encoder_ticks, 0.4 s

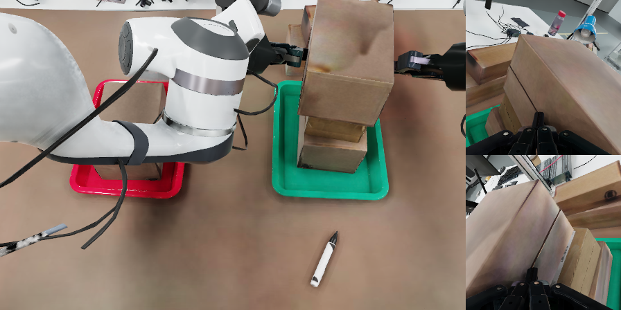R joints 30 -19 -3 -149 94 165 -62, 484 -288 310, 54 58 -61, 23 -80 -56, 0. L joints -54 30 -3 -91 -109 176 82, 516 -130 311, 42 -77 -48, -65 -62 43, 0. Camera -8 -3 860, 49 0 -87, 0 -100 0
2389,1833,2018,349,3119,3928,1338,0,1430,2386,2013,1016,810,4050,2982,0

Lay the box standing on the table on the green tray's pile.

2367,1893,1990,390,3236,3887,1160,0,1411,2484,2041,1141,759,4034,3053,1
